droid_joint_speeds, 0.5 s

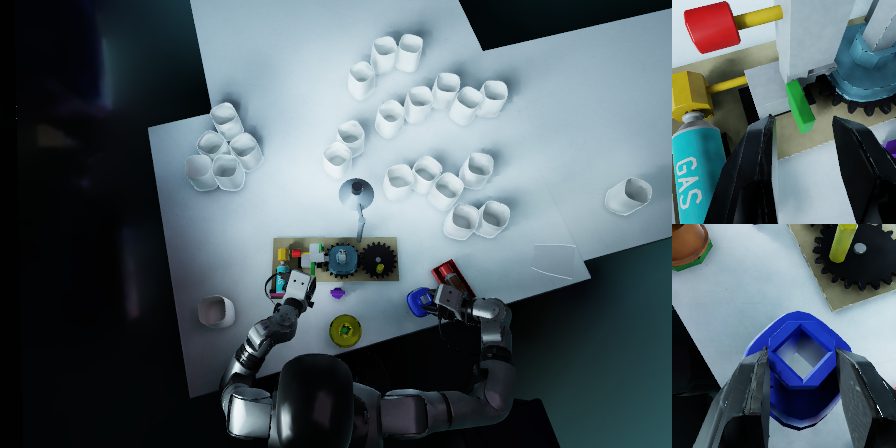R joints -11 -70 14 22 37 -12 71, 240 -249 90, 27 71 -65, 94 -35 1, 34. L joints -20 26 -19 -33 -52 63 38, 305 55 73, 77 -27 -57, -33 -94 0, 31. Camera 77 -22 1150, 33 0 -94, -1 -100 0

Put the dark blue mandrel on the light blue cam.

[-0.29, -0.30, -0.08, -1.15, 0.59, 1.30, -0.95, 1.00, 0.00, 0.00, 0.00, 0.00, 0.00, 0.00, 0.00, 0.62]
